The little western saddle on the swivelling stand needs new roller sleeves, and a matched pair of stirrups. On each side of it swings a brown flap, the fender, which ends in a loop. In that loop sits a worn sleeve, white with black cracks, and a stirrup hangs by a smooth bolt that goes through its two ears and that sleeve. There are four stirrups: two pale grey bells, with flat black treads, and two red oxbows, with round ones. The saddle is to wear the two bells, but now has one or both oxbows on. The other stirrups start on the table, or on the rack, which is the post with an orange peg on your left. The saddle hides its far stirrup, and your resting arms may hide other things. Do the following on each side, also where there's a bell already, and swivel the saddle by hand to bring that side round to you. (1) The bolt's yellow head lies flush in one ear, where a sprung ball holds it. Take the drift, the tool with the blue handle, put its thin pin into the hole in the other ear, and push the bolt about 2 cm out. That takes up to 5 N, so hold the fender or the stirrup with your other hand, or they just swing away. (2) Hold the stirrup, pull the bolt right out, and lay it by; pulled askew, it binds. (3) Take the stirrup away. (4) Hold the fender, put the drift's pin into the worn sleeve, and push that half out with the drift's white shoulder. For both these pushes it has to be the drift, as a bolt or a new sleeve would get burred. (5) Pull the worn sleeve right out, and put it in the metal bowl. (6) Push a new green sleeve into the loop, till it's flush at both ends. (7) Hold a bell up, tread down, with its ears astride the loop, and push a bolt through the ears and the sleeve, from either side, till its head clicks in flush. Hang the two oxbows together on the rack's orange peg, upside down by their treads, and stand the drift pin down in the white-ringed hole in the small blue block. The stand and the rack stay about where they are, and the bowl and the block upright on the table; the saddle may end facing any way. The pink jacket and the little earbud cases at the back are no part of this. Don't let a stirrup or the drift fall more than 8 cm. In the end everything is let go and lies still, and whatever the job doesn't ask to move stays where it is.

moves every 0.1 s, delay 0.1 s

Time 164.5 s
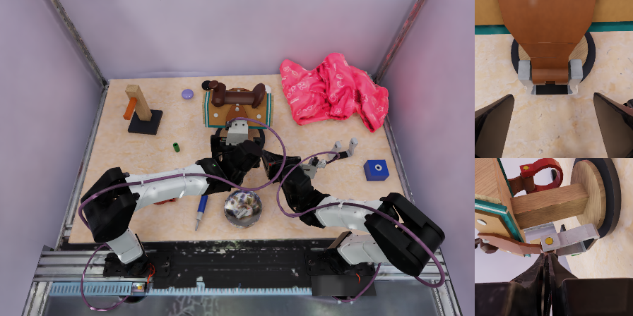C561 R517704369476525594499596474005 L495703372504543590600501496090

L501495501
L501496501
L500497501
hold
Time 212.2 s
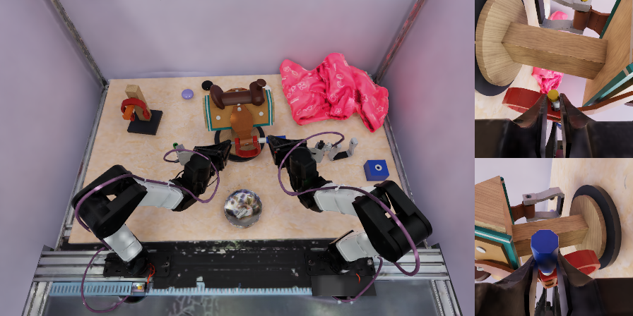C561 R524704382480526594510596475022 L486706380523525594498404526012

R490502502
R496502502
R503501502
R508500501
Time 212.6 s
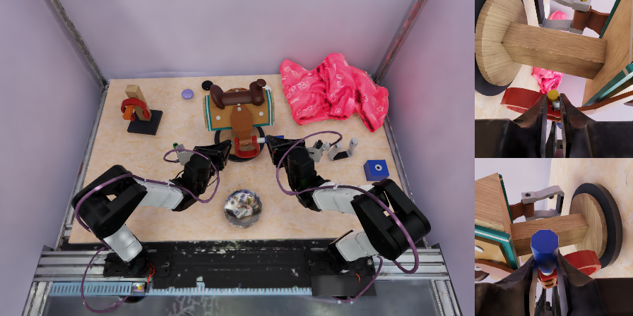C561 R522705382480527594511596475022 L486706380523525594498404526012

R512500502
R515499501
R518499500
R516499500
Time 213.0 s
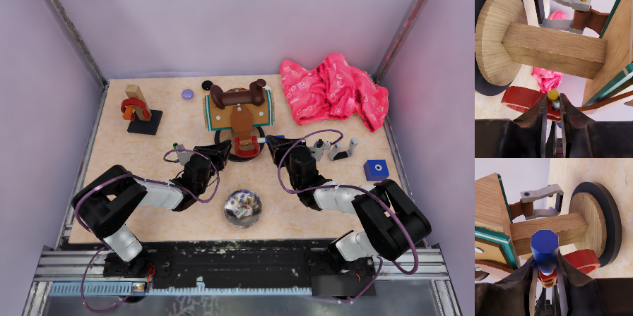C561 R523705382477528593511596474022 L486706380523525594498404526012

R513499499
R510500499
R510499499
R510499499
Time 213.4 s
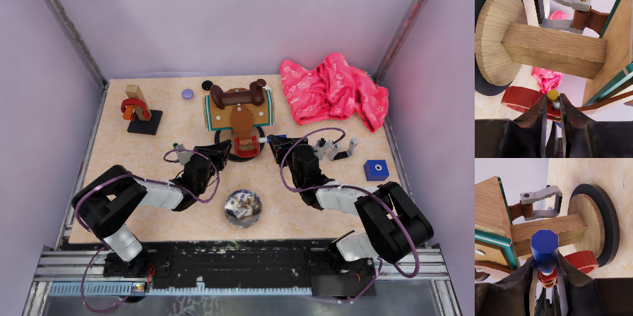C561 R524705382477528593511596473022 L486706380523525594498404526012

R510499499
R509500499
R507500499
R504501499
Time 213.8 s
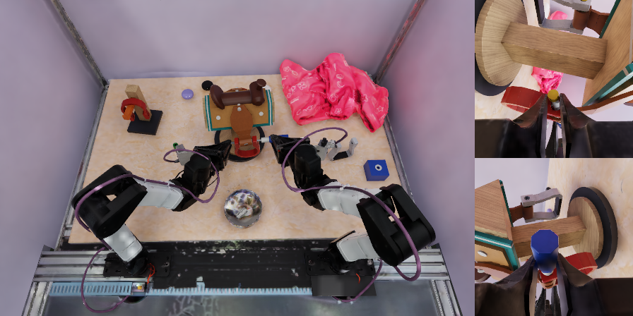C561 R526704382478528593512596474022 L486706380523525594498404526012

R502501499
hold
hold
hold
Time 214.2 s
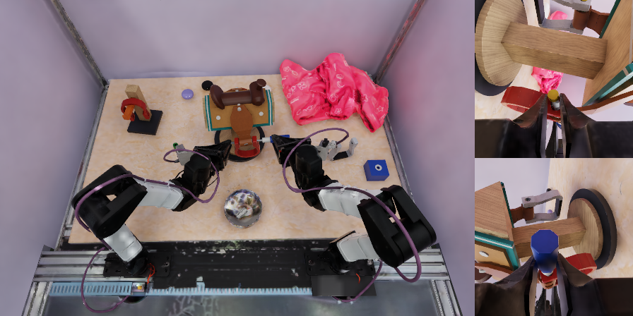C561 R527704382478528594511596474022 L486706380523525594498404526012

R497501500
R494501500
R490501500
R489501501
R486501501
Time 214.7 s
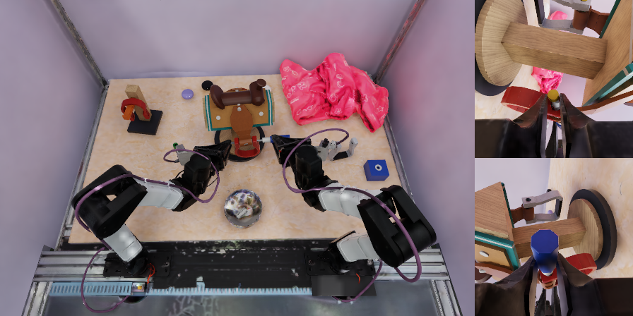C561 R526704382480528594512596474022 L486706380523525594498404526012

R483501502
R481501502
R480500503
R482500503
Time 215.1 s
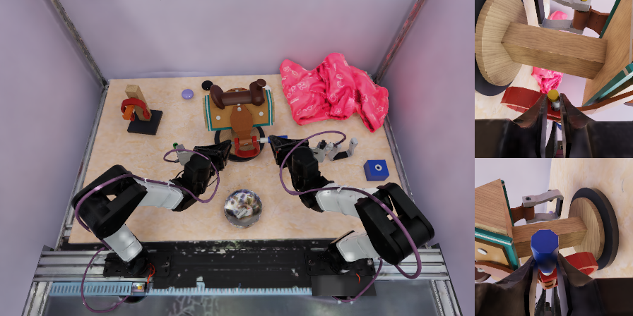C561 R525704382481527594511596475022 L486706380523525594498404526012

R486500503
R488500503
R489500503
R489500503
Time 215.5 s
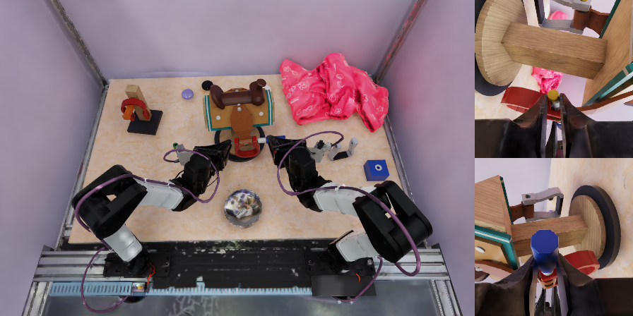C561 R523705382481527594511596475022 L486706380523525594498404526012

R489500503
R495499503
R503498502
R508498502
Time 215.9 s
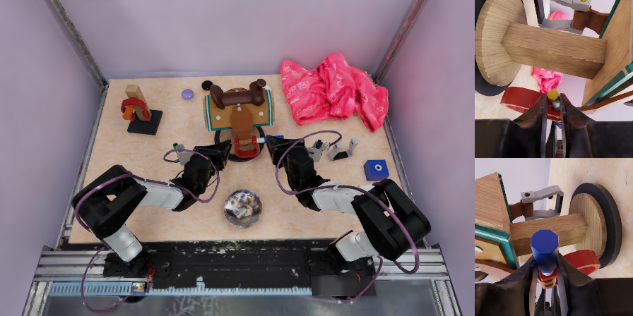C561 R522705382480527594511596475022 L486706380523525594498404526012

R512497502
R515497501
R518496500
R516496500
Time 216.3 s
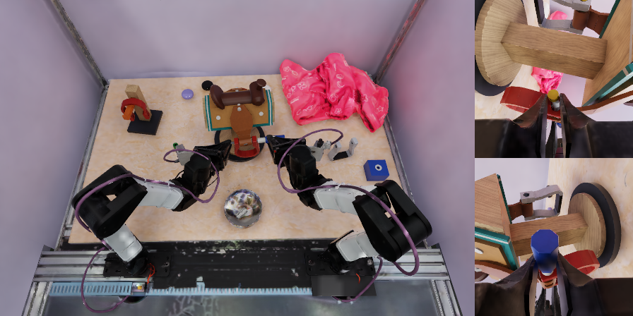C561 R523705382478528593511596474022 L486706380523525594498404526012

R512497499
R508497499
R508497498
R508497499
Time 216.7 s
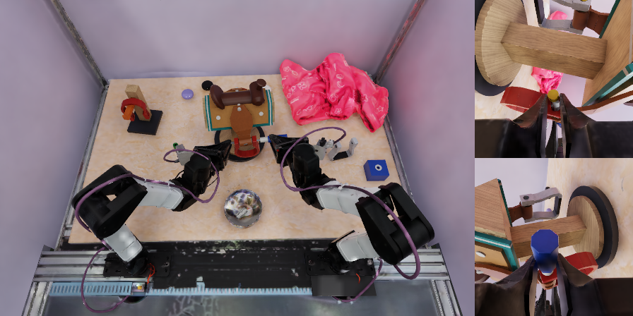C561 R525705382478529593512596473022 L486706380523525594498404526012

R508497499
R507498498
R505498498
R502499499
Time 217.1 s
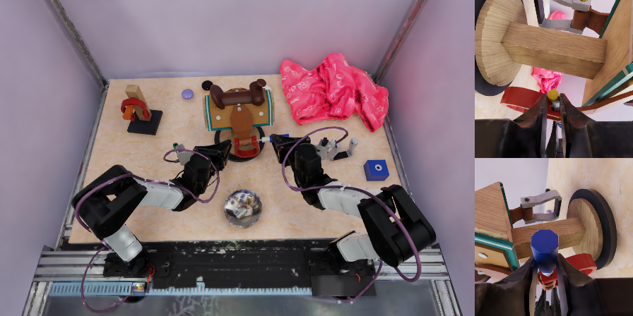C561 R527704382479529593512596473022 L486706380523525594498404526012

hold
R499498501
R499498500
R499498500
R499498500
R499498501
R499498501
R499498501
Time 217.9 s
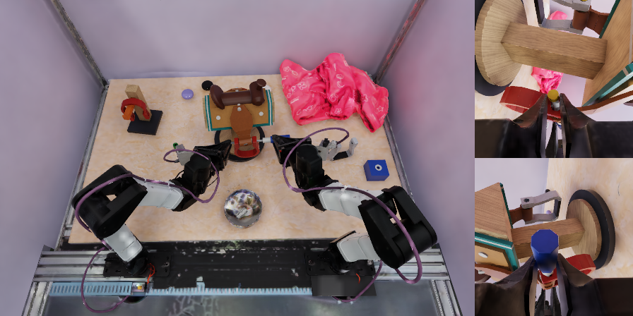C561 R527704382479529593512596473022 L486706380523525594498404526012

hold
hold
hold
hold
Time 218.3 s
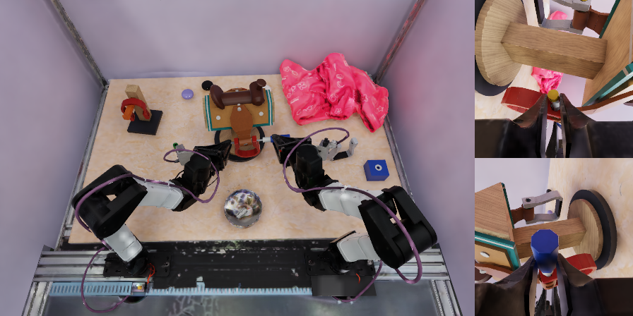C561 R527704382479528594512596474022 L486706380523525594498404526012

hold
R496501500
R492502500
R489502500
R488503501
R487502501
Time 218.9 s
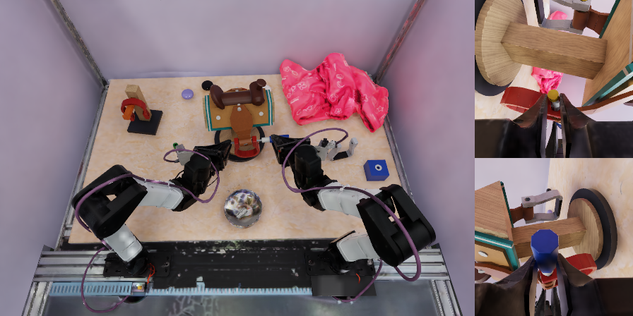C561 R526704382479528594512596474022 L486706380523525594498404526012

R486502501
R485502501
R484503501
R486502502
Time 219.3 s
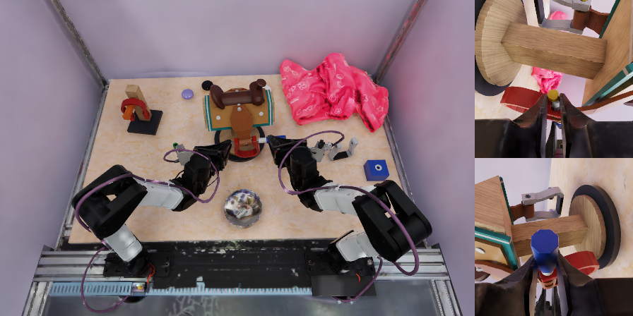C561 R523705382479526594510596475022 L486706380523525594498404526012

R490502502
R492502502
R492502502
R492501502
R492501502
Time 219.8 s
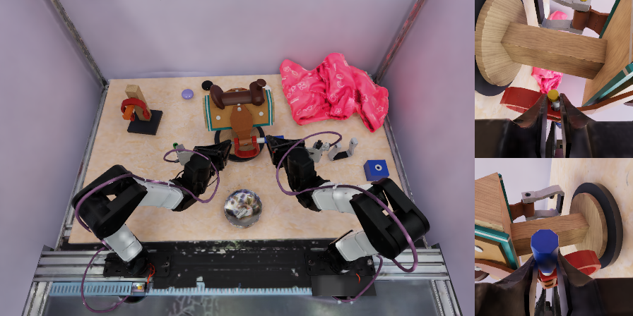C561 R522705382480526594510596475022 L486706381523525594498404526012

R498501502
R502500502
R507500502
R511500501
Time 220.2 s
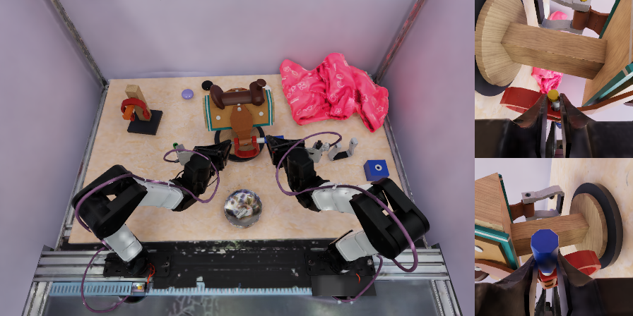C561 R522705382479526594510596475022 L486706381523525594498404526012

R514499501
R518499500
R514500499
R511501498
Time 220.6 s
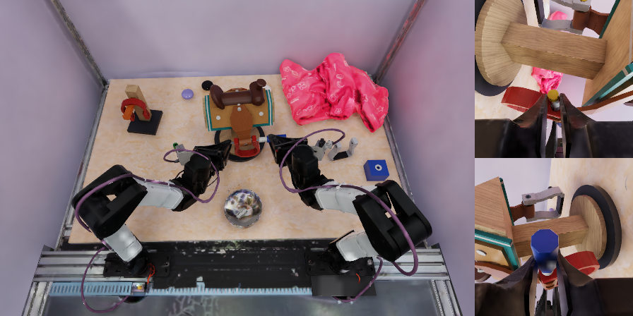C561 R525704383478527594511596475022 L486706381523525594498404526012

R508502498
R507502498
R507502497
R507502497
R506502498
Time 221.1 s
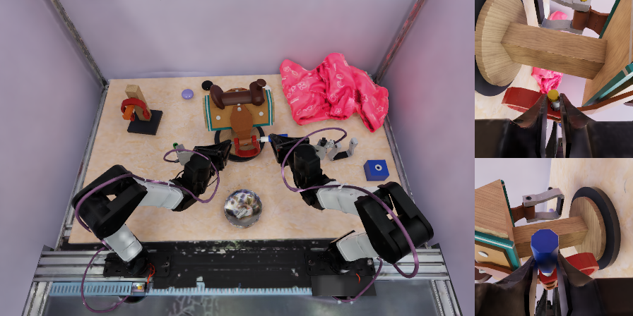C561 R525704383478527594511596475022 L486706381523525594498404526012

R504502498
R502503499
R500503499
hold
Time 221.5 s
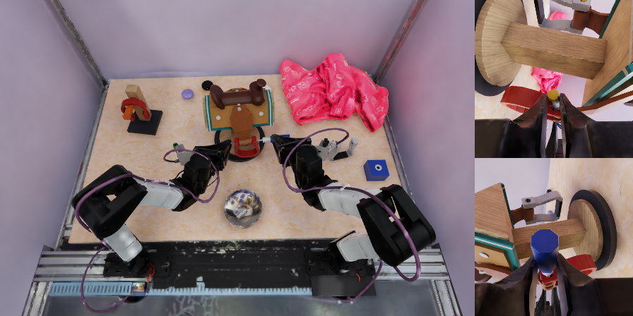C561 R527704382479528594512596474022 L486706381523525594498404526012

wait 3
L500499499500498500490
L501498498500497500490
L501497498500495500490
L500496498500494500490
L500497498500495499490
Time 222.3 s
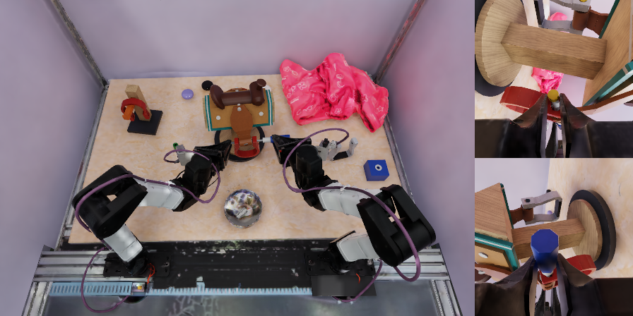C561 R527704382479528594512596474022 L486706380521525595498403526012

L500497499500496499490
L500497499500497498490
L500497499
L500497500
